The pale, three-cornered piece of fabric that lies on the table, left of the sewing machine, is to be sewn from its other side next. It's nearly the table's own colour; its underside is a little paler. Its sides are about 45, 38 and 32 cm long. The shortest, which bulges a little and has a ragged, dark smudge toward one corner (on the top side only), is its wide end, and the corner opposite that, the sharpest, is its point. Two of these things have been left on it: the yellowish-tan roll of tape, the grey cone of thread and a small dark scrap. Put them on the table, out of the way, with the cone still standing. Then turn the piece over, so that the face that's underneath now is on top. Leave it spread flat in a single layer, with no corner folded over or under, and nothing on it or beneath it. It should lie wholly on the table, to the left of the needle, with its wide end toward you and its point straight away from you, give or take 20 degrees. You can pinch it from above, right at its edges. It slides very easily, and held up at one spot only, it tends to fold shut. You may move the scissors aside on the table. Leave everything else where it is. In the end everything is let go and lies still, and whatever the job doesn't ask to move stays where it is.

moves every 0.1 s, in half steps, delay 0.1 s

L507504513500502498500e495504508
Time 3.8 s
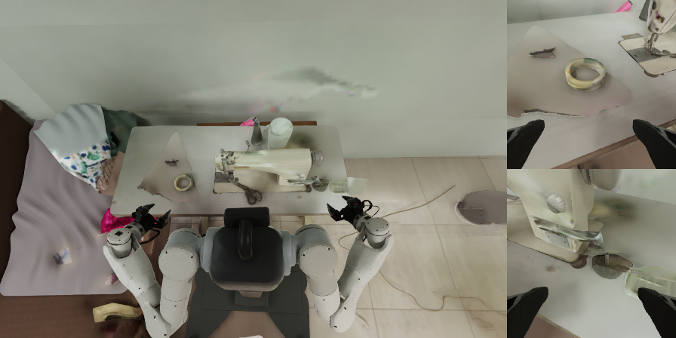C562 R588780360463557573589500545083e568760251 L393783350529558576594497466083e424759243

L522516544500510496500e479516530
L545532580500518496500e462530559
L562538606498524498500e452534582
L572540615494530501500e443528597
L568538609493530507500e442518601
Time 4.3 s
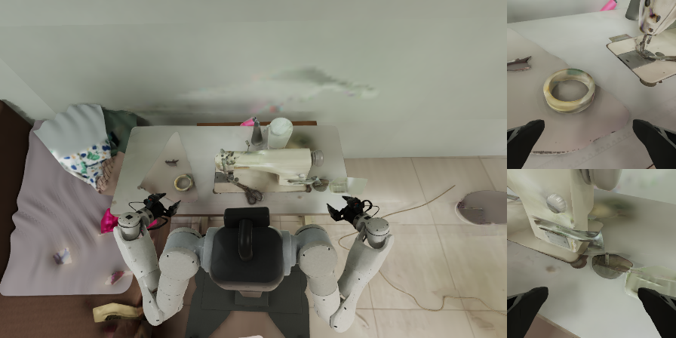C562 R588780360463557573589500545083e568760251 L403790368541559570588495452083e417763255

L554534591493526513500e449508590
L538528568493520513500e459500573
L520516540495512510500e476498546
L507508515498504504500e490498517
hold
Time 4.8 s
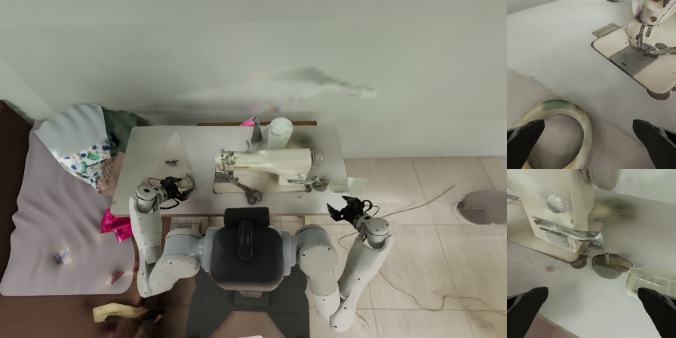C562 R588780360463557573589500545083e568760251 L413796386547566558578500437083e406765273

hold
hold
hold
L500514500498500500460
L500526500500500500460
L498530500500500500468
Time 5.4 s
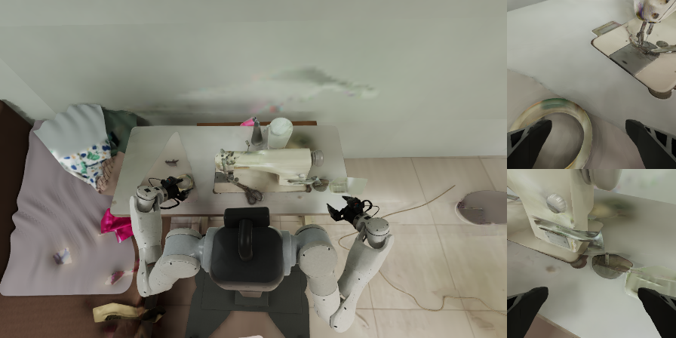C562 R588780360463557573589500545083e568760251 L413798386547567558578500437060e406765274

L500524498500500500487
L500524498500500500495
L500528498
L500530500
L500524500
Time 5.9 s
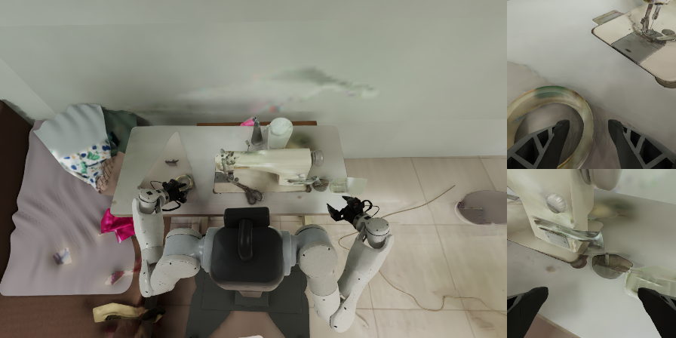C562 R588780360463557573589500545083e568760251 L413805386547567558578500437037e408766273

L500518500
L500514500
L500508500500500500464
L500504500500500500464
L502502500500500500478
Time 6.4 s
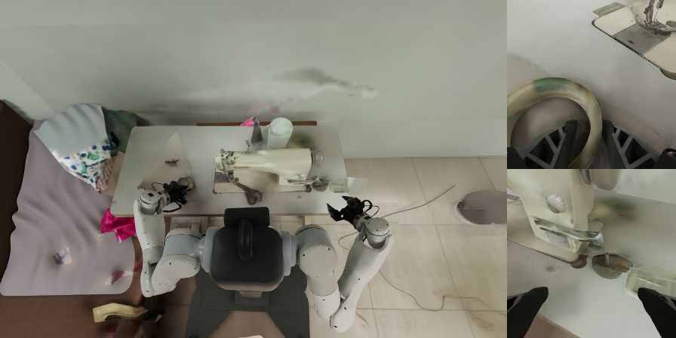C562 R588780360463557573589500545083e568760251 L413808386547567558578500437018e408767273

L502502500500500500489
L500502500500500500489
L500502500500500500489
L500490498
L500478498
L500468500
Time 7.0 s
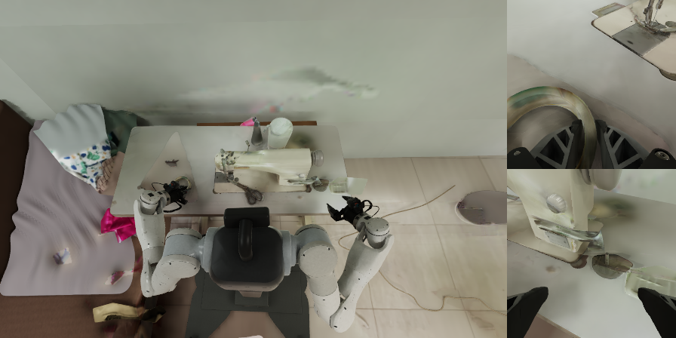C562 R588780360463557573589500545083e568760251 L413807386547567558578500437012e408767273

L498466504
L498466502
L498466502
L498464502
L500466502
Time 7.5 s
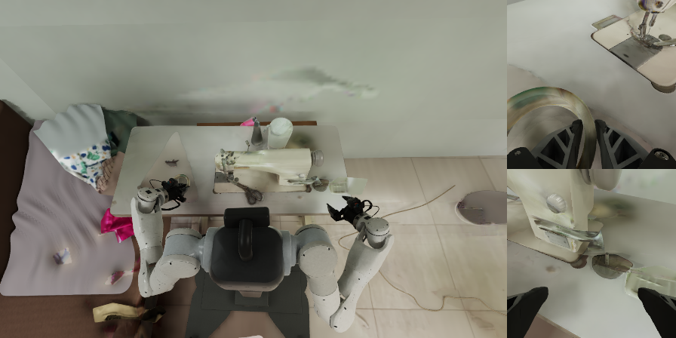C562 R588780360463557573589500545083e568760251 L413800386547567558578500437012e407766273

L498478502
L498490502
L498494502
L498494502
L498494502
L500496502
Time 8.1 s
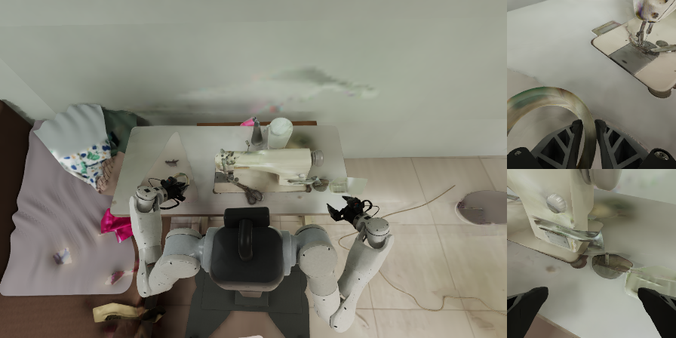C562 R588780360463557573589500545083e568760251 L413797386547567558578500437012e406765273

hold
hold
L468504499498490500490e496498498
L386510495498468500490e493492489
L291520479498442502490e488486479
L232520447496426502490e484482472
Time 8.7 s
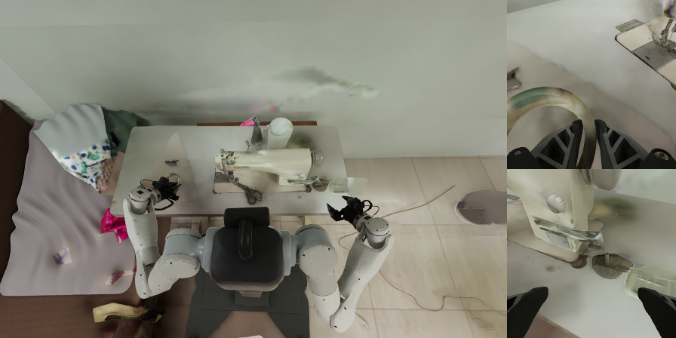C562 R588780360463557573589500545083e568760251 L397797386537567565587500451012e405764272

L225512416498422500490e484480472
L264504406500432500490e486482475
L352504426500458498490e492488483
L443504467500484498490e497494494
L489504491
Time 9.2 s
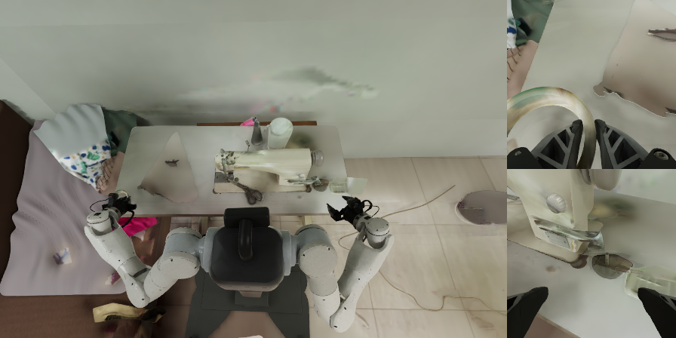C562 R588780360463557573589500545083e568760251 L343798369499567575600500501012e402760267

hold
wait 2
L500514498
L500526498
L502534498
L500524500
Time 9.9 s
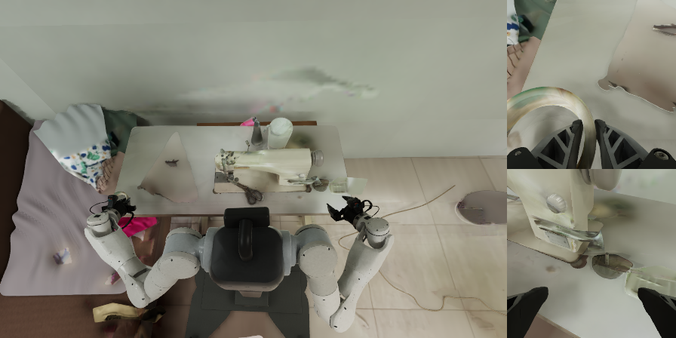C562 R588780360463557573589500545083e568760251 L343801368499567575600500502012e402760267

L500522500
L500526500
L502532500
L502526500
L502518500
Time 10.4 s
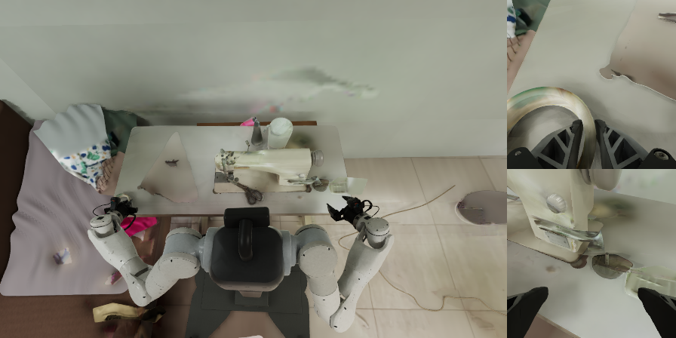C562 R588780360463557573589500545083e568760251 L342807368499567575600500502012e403761268

L502510500500500500520
L502508498498500500520
L502506498498500500515
hold
hold
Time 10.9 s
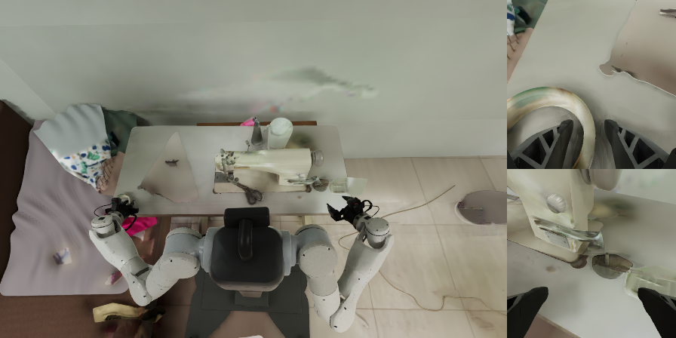C562 R588780360463557573589500545083e568760251 L342809368499567575600500502030e403762268

hold
hold
L502490500500500500528
L500476500500500500528
L500468500500500500516
L498468500
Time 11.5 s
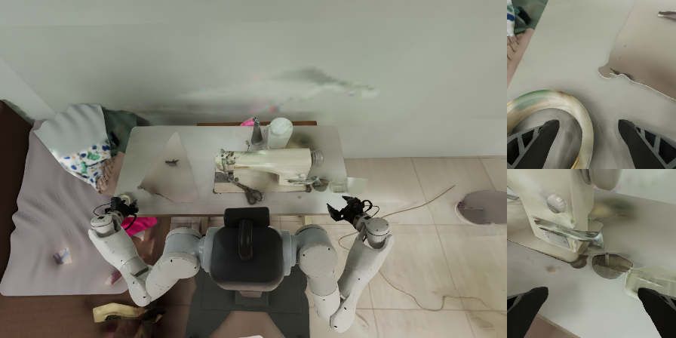C562 R588780360463557573589500545083e568760251 L343806368499567574600500502057e403761268

L500470500
L500468500
L500468502
L498468502
L500482500
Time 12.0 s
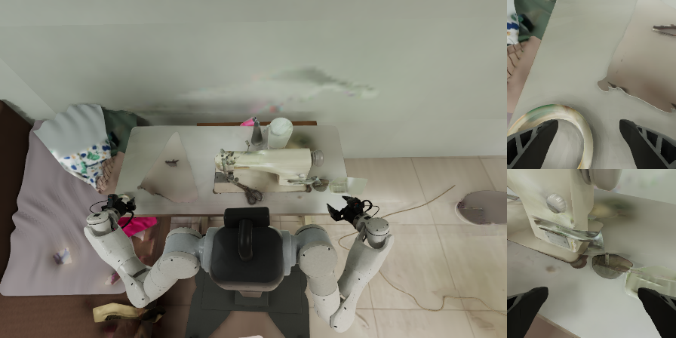C562 R588780360463557573589500545083e568760251 L343799368499567574600500502058e401760267

L500494500
hold
hold
L505500509e502502502
L517502534504500498500e499504514
L536502570507504495500e495506530
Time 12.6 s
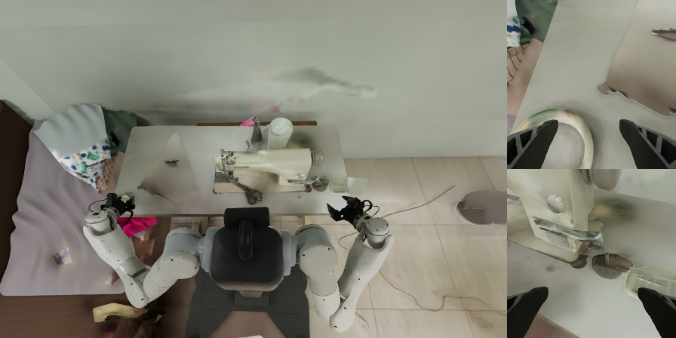C562 R588780360463557573589500545083e568760251 L343798370498567574600500502058e401760268

L553502597507506495500e490506545
L565500617509506495500e489504555
L579502626507506493500e488502563
L583500624503506494500e486498569
L585496618500506498500e485492571
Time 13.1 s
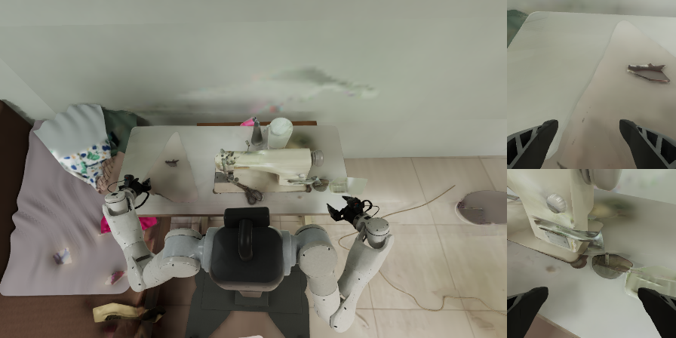C562 R588780360463557573589500545083e568760251 L359798397505562578600494498058e398761280

L582496608500506502500e486488567
L574498593498506504500e486484565
L561500574493504505500e486482559
L547500559493502507500e489480551
L536500544493500507500e490482541
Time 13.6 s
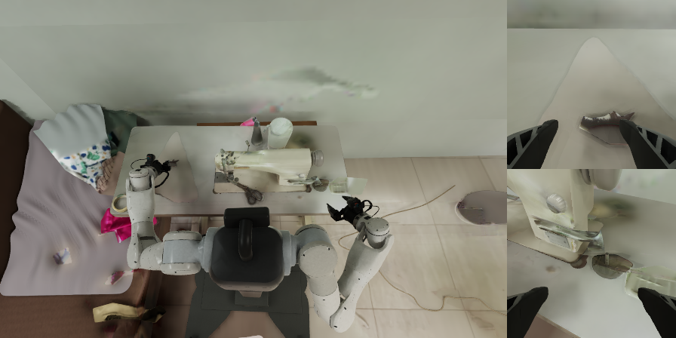C562 R588780360463557573589500545083e568760251 L378798422507564576600497494058e395757296

L523502528495500506500e493486530
L512500517e496490518
L501500506e497496508
hold
hold
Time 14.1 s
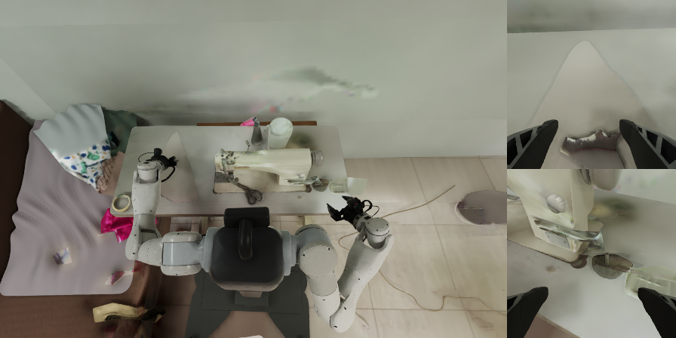C562 R588780360463557573589500545083e568760251 L383798427505566575600500494058e394755302

hold
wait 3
L500512500498498502523
L500524500498498502523
L504532500500498500513
L500526500
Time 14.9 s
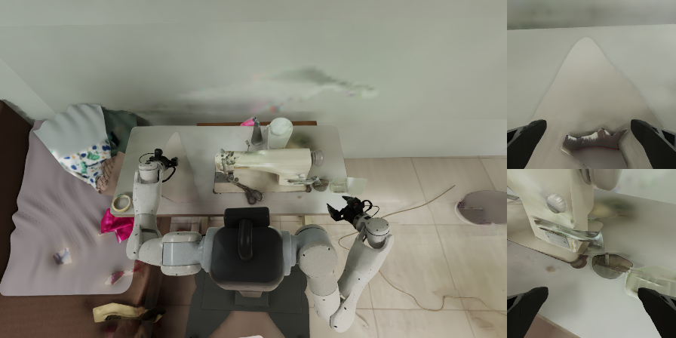C562 R588780360463557573589500545083e568760251 L382801427503567574600500495080e394755302

L502528498
L500530498
L502532498498498498500
L502526498
L502518500
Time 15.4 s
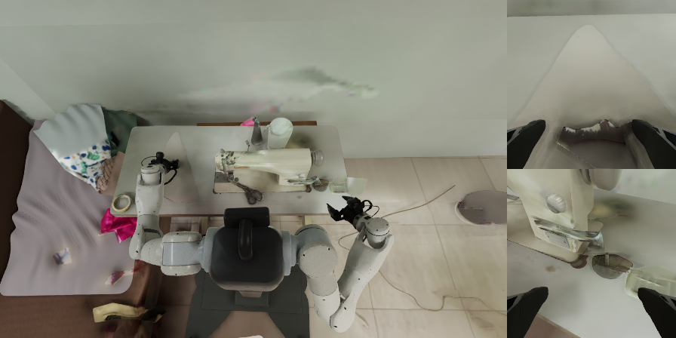C562 R588780360463557573589500545083e568760251 L382807427503567574600500497081e396757302

L500514500
L502510500500500500466
L504504500500500500465
L504502500500500500478
L502502500500500500485
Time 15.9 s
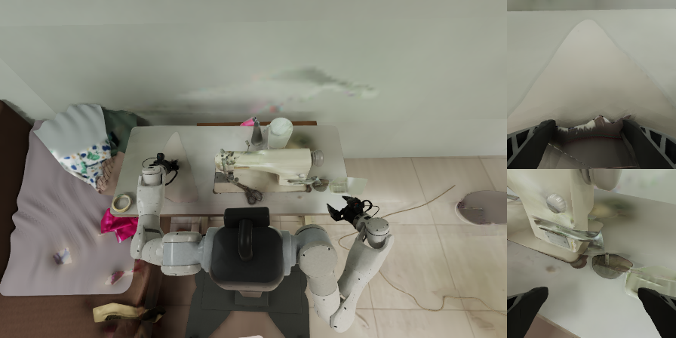C562 R588780360463557573589500545083e568760251 L382809427502567574600500497062e397757303

L502502498500500500485
L502502498500500500485
L502490500
L502478500
L500468500e484486497
L498468500e484486497
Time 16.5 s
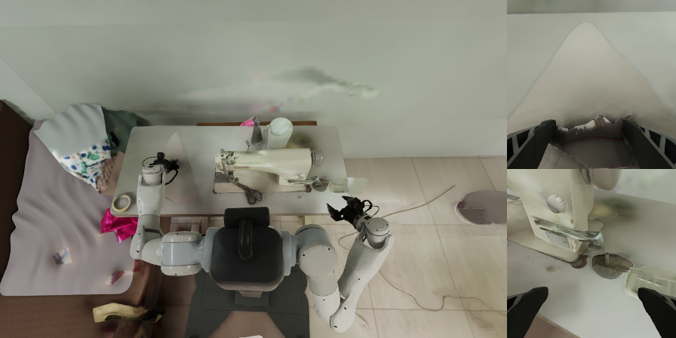C562 R588780360463557573589500545083e568760251 L383807427502567574600500497062e396757303

L500472500
L502470500
L496466502
L498468502
L498480502
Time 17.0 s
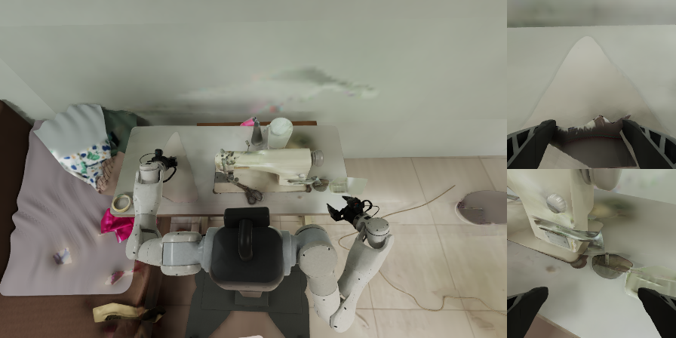C562 R588780360463557573589500545083e568760251 L383800427502567574600500497062e394755302

L498490502
hold
hold
L500494496500502502490e494496495
L509488487503508508490e484488480
L528484475506516517490e470476459
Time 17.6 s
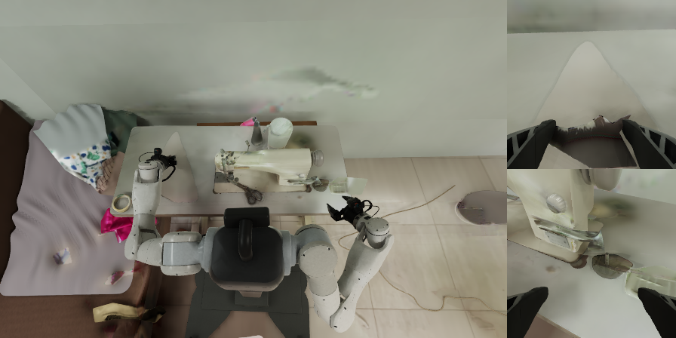C562 R588780360463557573589500545083e568760251 L383797427502566575600501496062e392753300

L558486461508526521490e461464446
L596490445508536521490e455450440
L632502422505544514490e453436441
L666516397499548508490e454424450
L685526373494550499490e459416462
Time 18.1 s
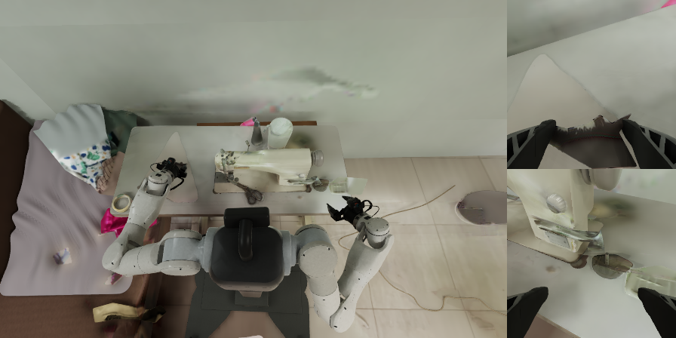C562 R588780360463557573589500545083e568760251 L404794413514562577593518469062e382741288

L690528353489548491490e466416477
L675524344485540487490e475422490
L651518349481534484490e482434500
L614510376483526484490e487450505
L565502424491514491490e493470505
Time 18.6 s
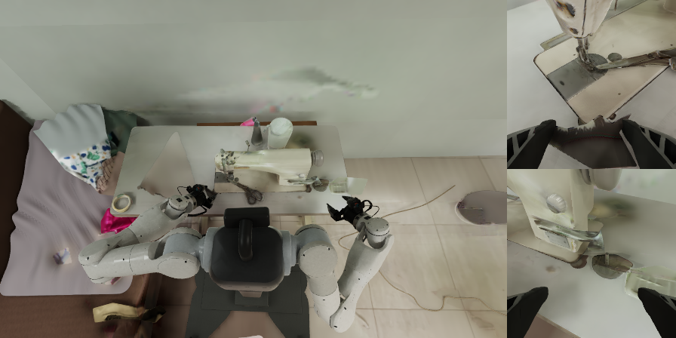C562 R588780360463557573589500545083e568760251 L446800377545567559577504436062e374722283

L525502468496504496490e498488502
L507500493
hold
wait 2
L500514498
L500526498
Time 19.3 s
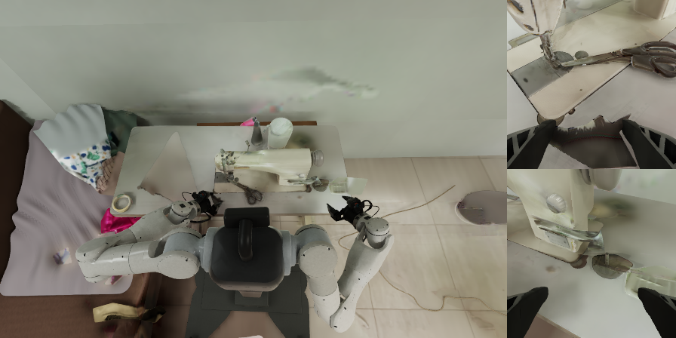C562 R588780360463557573589500545083e568760251 L452800370550566556575500433061e374719283

L498530500
L498520502
L498520502
L500526500
L500530500
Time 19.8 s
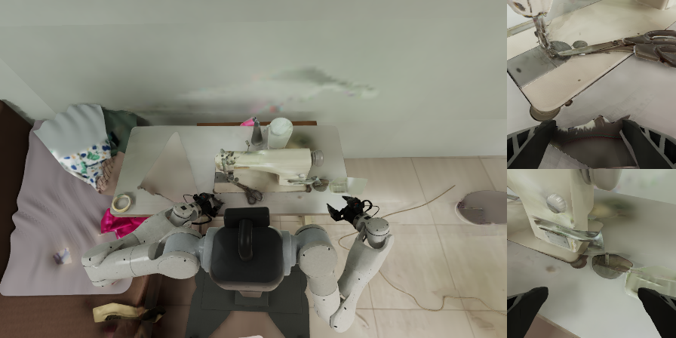C562 R588780360463557573589500545083e568760251 L452806370550566556575500433061e375726281

L500522500
L498514502
L498506502500500500518
L500502502500500500518
L500502500500500500513
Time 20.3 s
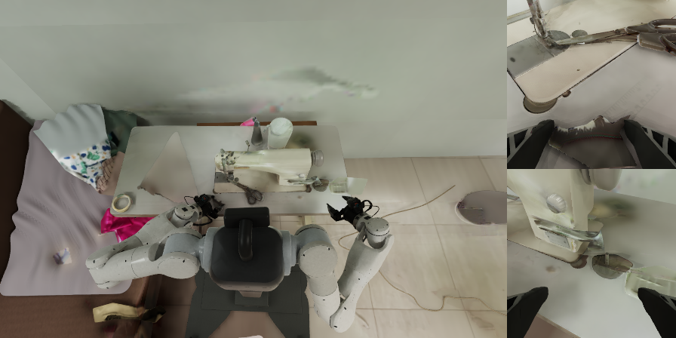C562 R588780360463557573589500545083e568760251 L452810370550567556575500433071e377730280

hold
hold
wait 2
L500488500
L500476500
L502468502
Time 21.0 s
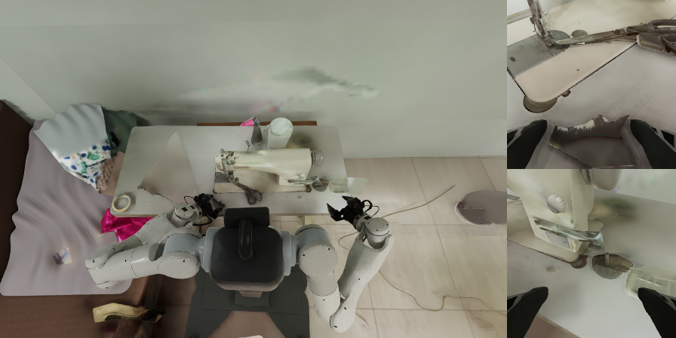C562 R588780360463557573589500545083e568760251 L452809370550567556575500434078e376729280

L502470500
L502470500
L502468502
L502466502
L502468500
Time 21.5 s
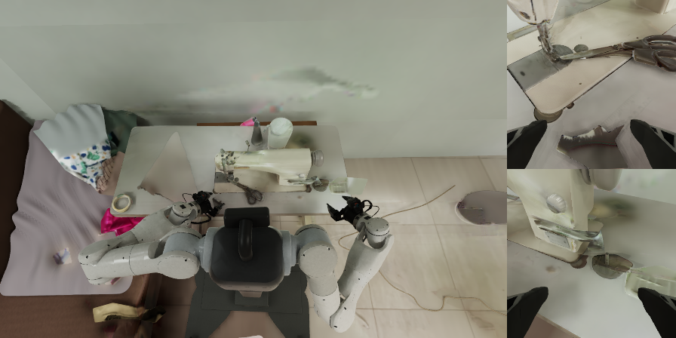C562 R588780360463557573589500545083e568760251 L452802370549567556575500434078e374721282

L504480500
L504492500
hold
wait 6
L498500502500504502500e500498502
L494498503503514508500e497490506
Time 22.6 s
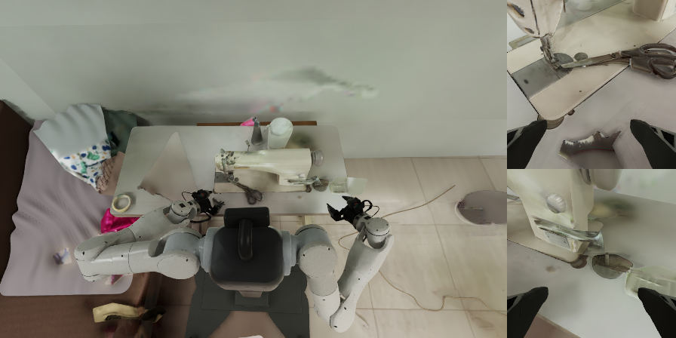C562 R588780360463557573589500545083e568760251 L452799370550567555574500433078e373716284

L484498504508528519500e497478512
L472498503510538527500e497468516
L453502504507544535500e496458520
L434504502504546543500e498454518
L411504502502544548500e501448516
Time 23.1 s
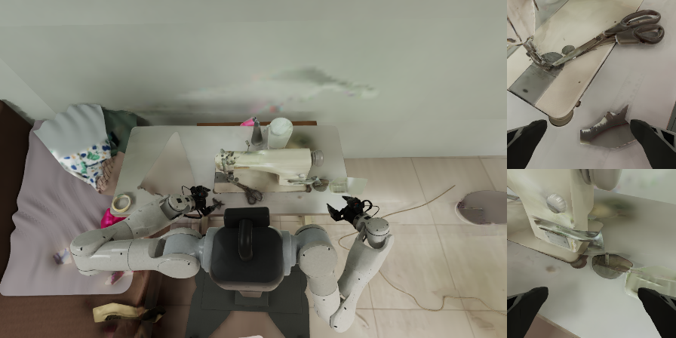C562 R588780360463557573589500545083e568760251 L445799370550575543547518414078e373709288

L398504501497540550500e501448516
L390500500493534550500e503454512
L391494502494524544500e503460506
L409488504495516534500e504468502
L442492501496508522500e502482502
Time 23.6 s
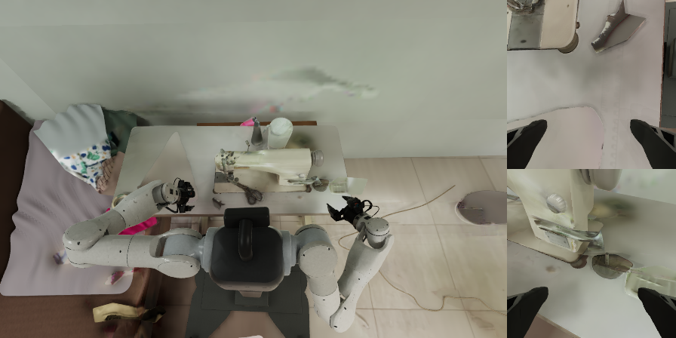C562 R588780360463557573589500545083e568760251 L420799370526593528508527404078e373698291

L476496502499504510500e502492500
L494500499
hold
hold
hold
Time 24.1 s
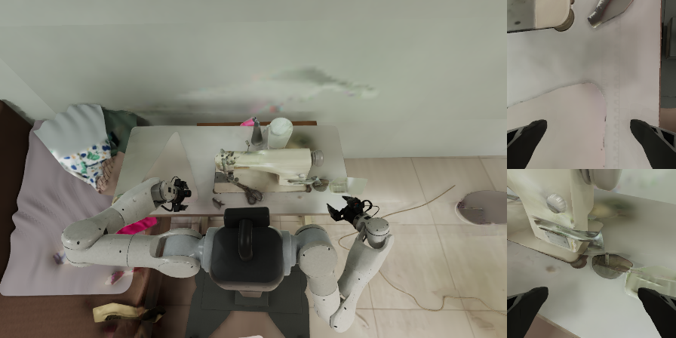C562 R588780360463557573589500545083e568760251 L415798370520594526503526404078e373696291

hold
hold
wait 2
L498512500500500500460
L498524500500500500460
L498530498498498500462
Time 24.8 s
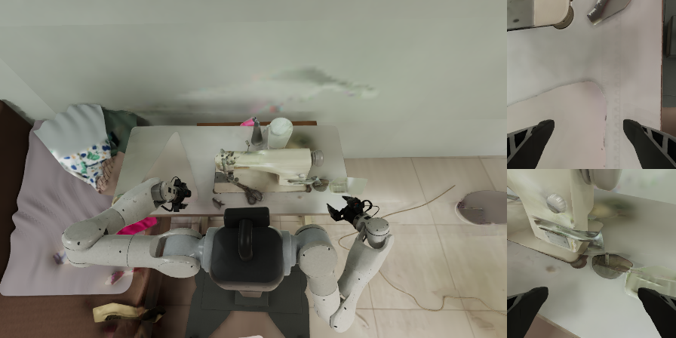C562 R588780360463557573589500545083e568760251 L415799370520594526503526404055e373698291

L498520500500498498481
L498520500500500498493
L496526500
L500528500
L500514500
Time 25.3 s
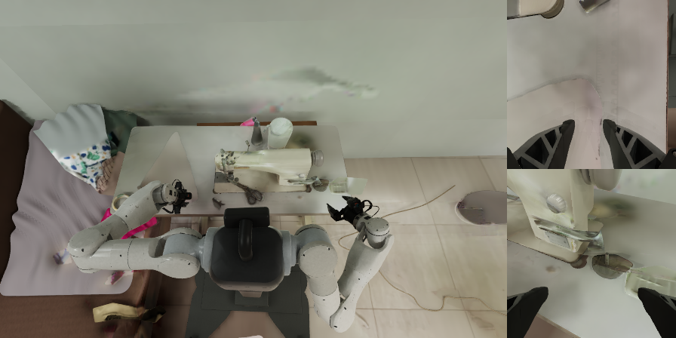C562 R588780360463557573589500545083e568760251 L414806370520595526503526403027e373709288

L500508500500500500488
L500510502500500500488
L502514500500500500494
L500516498
L500510498500500500484
